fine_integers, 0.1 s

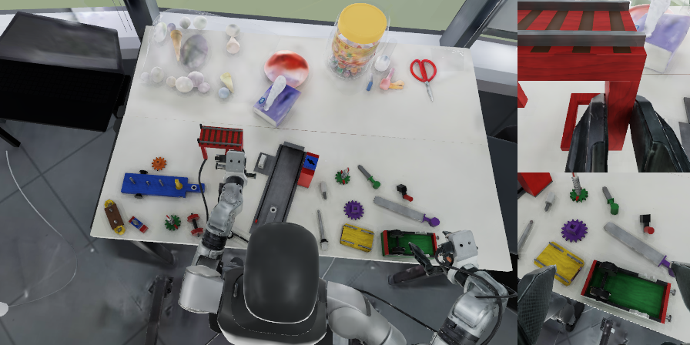R 166 -360 185, 73 31 -61, 38 -92 -1, 86. L 393 117 99, 96 1 -28, 1 -100 -1, 14. Camera -41 37 993, 39 2 -92, 9 -100 2
16643,-36036,18469,-26211,-5122,-12783,8560,39319,11733,9874,-24964,-11,-18792,1411

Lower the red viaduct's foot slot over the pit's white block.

16655,-36009,18467,-26200,-5117,-12798,8560,38818,7437,10041,-25575,1440,-19278,0
